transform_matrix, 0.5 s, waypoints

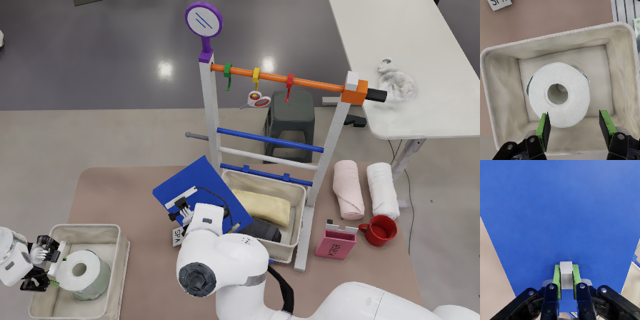R 430 77 323, 72 3 -69, 40 -83 38, 17. L 309 493 214, 2 -26 -96, -100 6 -3, 65. Camera 3 -10 1233, 55 0 -84, -1 -100 0
right matrix: 0.565 0.400 0.722 0.430 0.550 -0.835 0.032 0.077 0.615 0.379 -0.692 0.323; gripper: 0.017
left matrix: -0.067 -0.998 0.017 0.309 -0.963 0.060 -0.264 0.493 0.263 -0.034 -0.964 0.214; gripper: 0.065

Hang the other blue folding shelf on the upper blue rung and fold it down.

right matrix: 0.526 0.194 0.828 0.469 0.380 -0.925 -0.024 0.036 0.761 0.327 -0.560 0.349; gripper: 0.000
left matrix: -0.145 -0.989 -0.038 0.302 -0.960 0.150 -0.238 0.502 0.241 0.002 -0.971 0.196; gripper: 0.064
